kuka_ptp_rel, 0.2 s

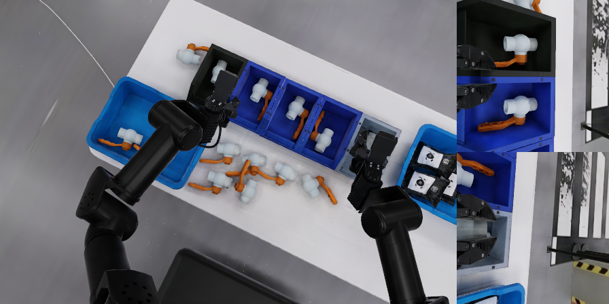R joints -45 -22 50 -77 -68 36 -42, 652 -100 117, 75 4 -66, 9 -100 3, 29. L joints -32 35 -24 -82 65 57 29, 587 308 67, 57 1 -82, 2 -100 0, 23. Camera 210 125 1410, 17 8 -98, 45 -89 0

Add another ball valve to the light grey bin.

R: PTP_REL {A1 -0.89, A2 1.61, A3 -0.06, A4 4.45, A5 1.24, A6 -2.16, A7 1.85}
R: GRIP(0.0)
L: GRIP(0.0)
